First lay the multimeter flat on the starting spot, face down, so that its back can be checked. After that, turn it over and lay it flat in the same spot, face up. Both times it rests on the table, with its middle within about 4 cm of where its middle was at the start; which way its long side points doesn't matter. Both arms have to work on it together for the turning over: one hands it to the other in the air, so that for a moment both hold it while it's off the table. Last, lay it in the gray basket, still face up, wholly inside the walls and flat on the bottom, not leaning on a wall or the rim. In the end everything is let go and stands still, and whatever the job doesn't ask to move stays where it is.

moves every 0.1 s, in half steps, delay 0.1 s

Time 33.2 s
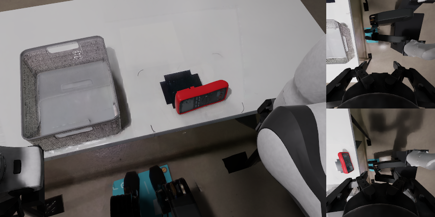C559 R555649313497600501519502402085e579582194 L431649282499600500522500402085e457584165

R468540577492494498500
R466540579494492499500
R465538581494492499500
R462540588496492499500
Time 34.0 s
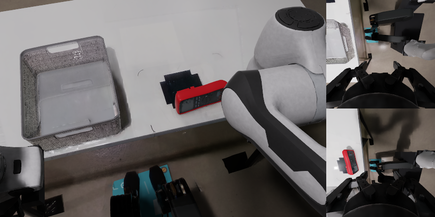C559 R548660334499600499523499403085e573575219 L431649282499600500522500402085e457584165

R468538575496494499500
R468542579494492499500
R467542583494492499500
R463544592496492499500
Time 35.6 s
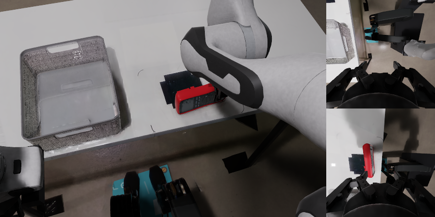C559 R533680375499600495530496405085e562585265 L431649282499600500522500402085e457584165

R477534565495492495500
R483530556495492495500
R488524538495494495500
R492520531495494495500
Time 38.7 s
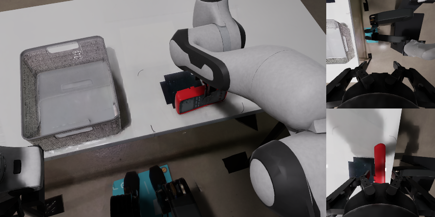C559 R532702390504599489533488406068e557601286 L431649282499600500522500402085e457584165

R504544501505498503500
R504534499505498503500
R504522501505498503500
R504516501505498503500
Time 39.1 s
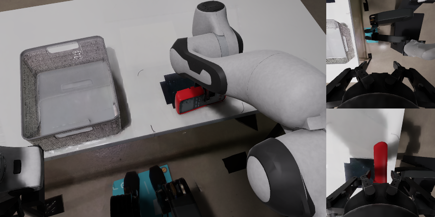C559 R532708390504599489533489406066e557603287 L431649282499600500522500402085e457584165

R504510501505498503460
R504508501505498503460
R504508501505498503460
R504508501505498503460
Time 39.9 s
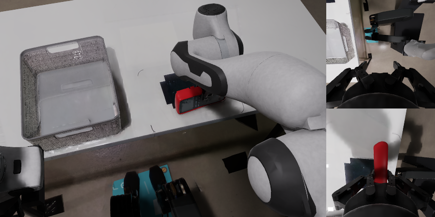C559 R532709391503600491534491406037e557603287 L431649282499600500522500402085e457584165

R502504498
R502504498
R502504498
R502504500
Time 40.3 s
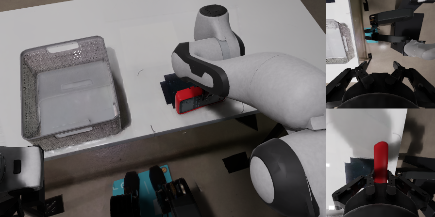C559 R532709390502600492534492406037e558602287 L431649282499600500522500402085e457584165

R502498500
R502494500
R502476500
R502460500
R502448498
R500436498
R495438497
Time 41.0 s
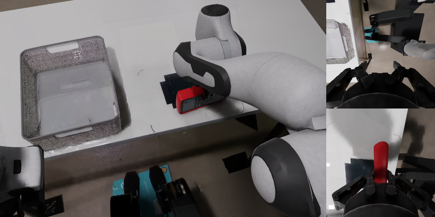C559 R533709391502600493535492407037e558602287 L431649282499600500522500402085e457584165

R491444494
R491454492
R491460492
R492464490
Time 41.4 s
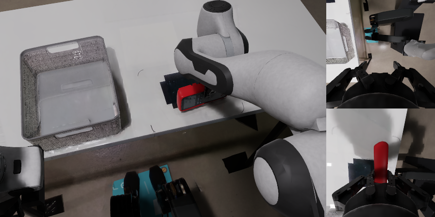C559 R533706391502600494535493407037e558601286 L431649282499600500522500402085e457584165

R491466494
R491474496
R492486500
R494498501
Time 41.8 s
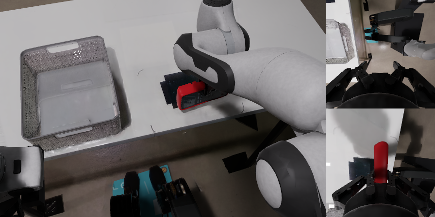C559 R533701390502600492536492407037e559599284 L431649282499600500522500402085e457584165

R496506501
R498510502
R499510504
R501508504
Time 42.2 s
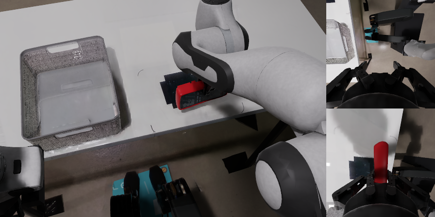C559 R532700390502600492535491407037e558599284 L431649282499600500522500402085e457584165

R501508504
R501506504
R501504506
R499500506
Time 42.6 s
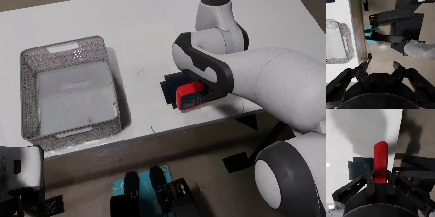C559 R532701389502600491535491407037e558599284 L431649282499600500522500402085e457584165

R499498506
R497498505
hold
hold
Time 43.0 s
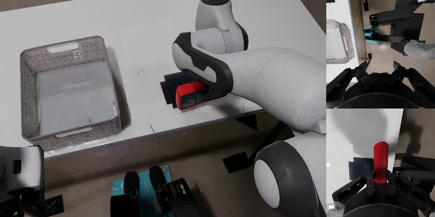C559 R532701390503600492535491407037e558600285 L431649282499600500522500402085e457584165

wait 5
R500500500503494505490
R500500500506488509490
R498500500512476519490
R499502496517468526490
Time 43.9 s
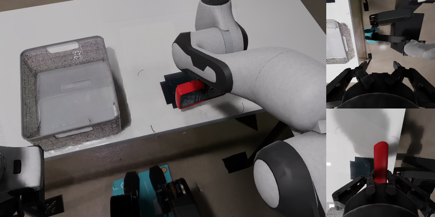C559 R532701392501600494537494407037e558600285 L431649282499600500522500402085e457584165

R503500486518462530490
R507494477520460533490
R506488471520458533490
R502484468520458533490
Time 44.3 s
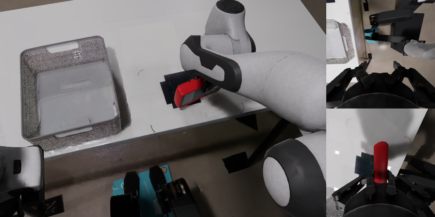C559 R531703395490600501550506414037e561599284 L431649282499600500522500402085e457584165

R501482467522458531490
R499484467522458531490
R498486469524458531490
R500486469524458531490
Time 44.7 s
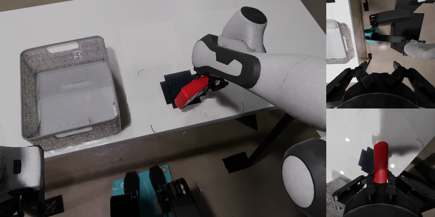C559 R531702394471595507565525428037e567596282 L431649282499600500522500402085e457584165

R500486471525458529490
R502486472525458529490
R499486473525460529490
R497488475525460529490
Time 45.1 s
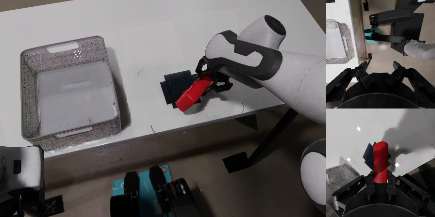C559 R531702394455589509572543446037e573595281 L431649282499600500522500402085e457584165

R494490478525460529490
R492492478525458529490
R490494480522456531490
R490494480522456533490
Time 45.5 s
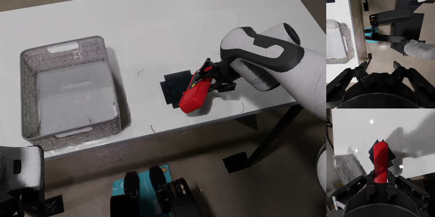C559 R531701393442581510574558466037e579596282 L431649282499600500522500402085e457584165

R487492485521456535490
R486488491521456537490
R484498497521458537490
R484508499521462537490
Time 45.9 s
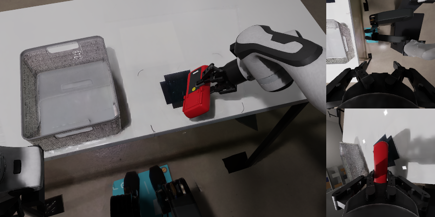C559 R531702390431573505571568485037e584598283 L431649282499600500522500402085e457584165

R485532501515472528490
R484550501510482520490
R484544501505490515490
R482532498504494511490
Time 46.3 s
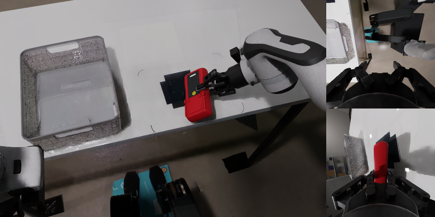C559 R531708390423564499564577500037e590605289 L431649282499600500522500402085e457584165

R485510501504496509490
R485496501505498507490
R485496501503498507514
R486496499503498507513
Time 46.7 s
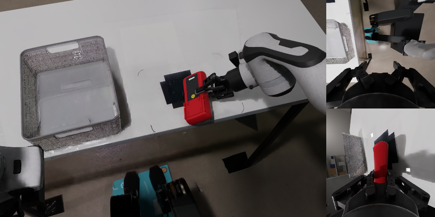C559 R531712390422563498563578501037e591608291 L431649282499600500522500402085e457584165

R486496499503498507513
R486496499503498507507
R490496498
R495498497
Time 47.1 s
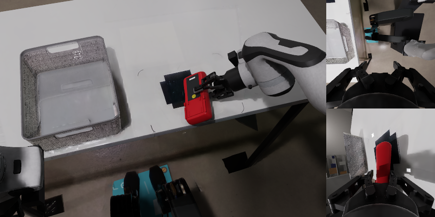C559 R530711391421562498562579502050e591609291 L431649282499600500522500402085e457584165

R496500497
R499502496
R499502496
R499500496
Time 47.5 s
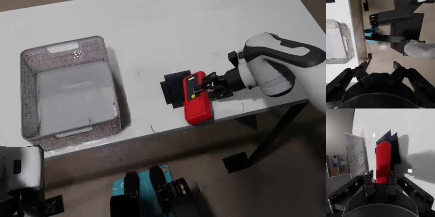C559 R529711391420560499560580503050e592609291 L431649282499600500522500402085e457584165

hold
R495504497500500498512
R495508497500500498512
R495510497500500498520
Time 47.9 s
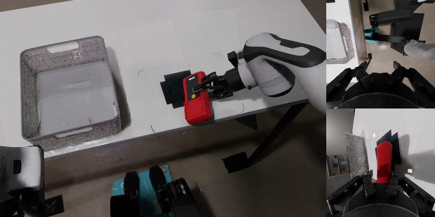C559 R529711391420560499560580503057e592609291 L431649282499600500522500402085e457584165

R498512498500500498512
R498512498500500498522
R498510500501500496514
R506508499501500496511
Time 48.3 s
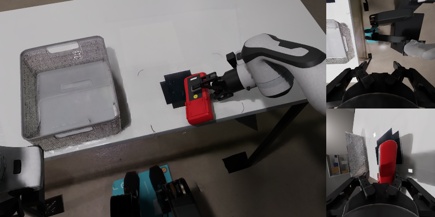C559 R528712390420559498559580503074e592610291 L431649282499600500522500402085e457584165

R516508501501502496505
R532506502
R547506501
R565492503
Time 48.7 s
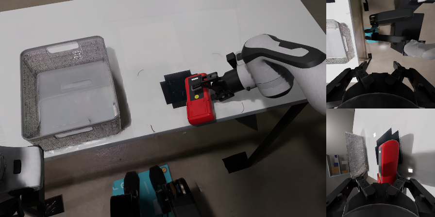C559 R529712390419559498559581503085e593610291 L431649282499600500522500402085e457584165

R573478501
R560450498498498487500
R540428496498496479500
R518440493497496463500
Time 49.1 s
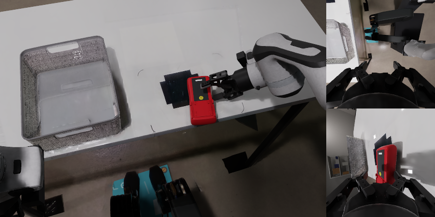C559 R536711392419559501559581502085e595610290 L431649282499600500522500402085e457584165

R504464489496496448500
R497492487496498440500
R496512489497500436500
R500522490499502434500
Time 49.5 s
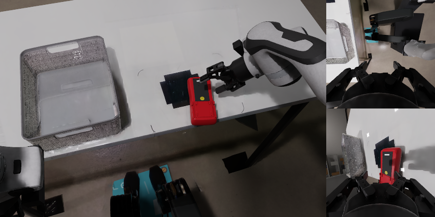C559 R535704393431572499572569504085e588604287 L431649282499600500522500402085e457584165

R508524491499504434500
R514520493501504435500
R515514495501506435500
R515510497503506437500
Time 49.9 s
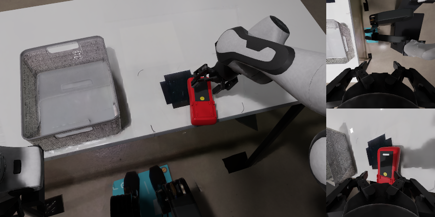C559 R531708392453588497588547505085e578601287 L431649282499600500522500402085e457584165

R514504501504506440500
R518498504506504452500
R516496509505504454500
R520496512505506454500
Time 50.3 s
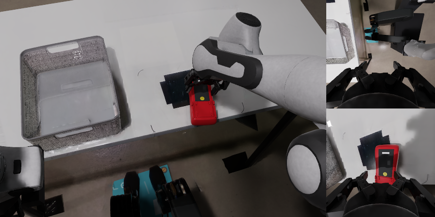C559 R529711391475597497597525505085e570600287 L431649282499600500522500402085e457584165

R522494513506506460500
R518492512505504464500
R518492512502504468500
R522490511501504474500
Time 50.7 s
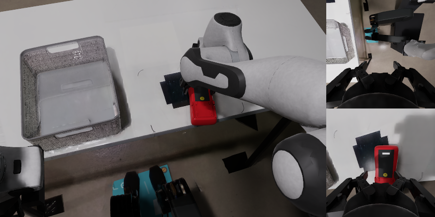C559 R529712391490599499599510505085e565601287 L431649282499600500522500402085e457584165

R524490513502504480500
R524492513501504486500
R526492513500504488500
R524492511500504488500
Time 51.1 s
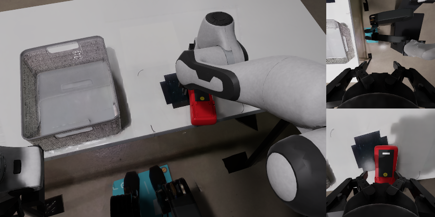C559 R529711391495600499600505505085e563601286 L431649282499600500522500402085e457584165

R522492513502504488500
R516494509502504490500
R507496506501502494500
hold
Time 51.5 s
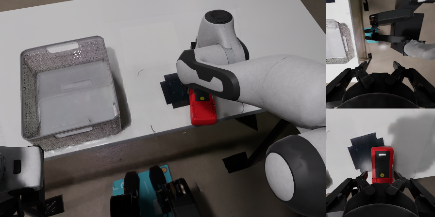C559 R531711393499600500600501503085e563601287 L431649282499600500522500402085e457584165

hold
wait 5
R502508500
R504516501
R505524503500498500500
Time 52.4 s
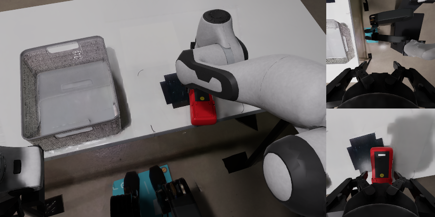C559 R531711393500600499600500503085e562601287 L431649282499600500522500402085e457584165

R507528506500496502500
R505530507
R502530509
R500522510
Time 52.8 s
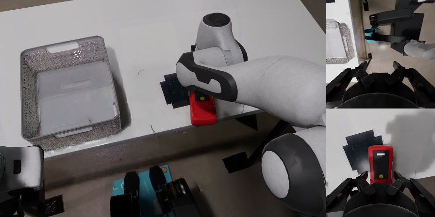C559 R532714392501600498600499503085e562603288 L431649282499600500522500402085e457584165

R500520510504496503500
R500518512505496503500
R500514512505496503500
R500516512505496503500
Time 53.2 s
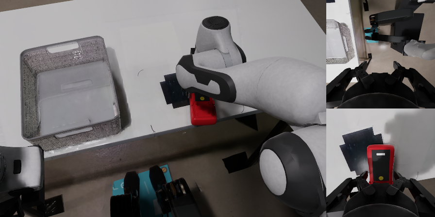C559 R532717392501600497600499503085e562604289 L431649282499600500522500402085e457584165

R500518510505496503500
R500516510505496503500
R500514510505496503500
R500512510505496503500
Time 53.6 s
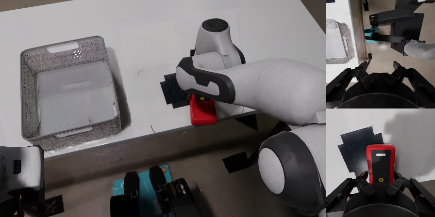C559 R532719392501600497600500503085e562605290 L431649282499600500522500402085e457584165

R500508508505496503500
R502504509505496503500
R502502509506496501500
R502502509506496501500
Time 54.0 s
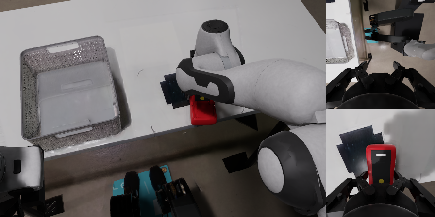C559 R532720392501600497600500503085e562605290 L431649282499600500522500402085e457584165

R500502508505496503500
R501502504
hold
R501502496
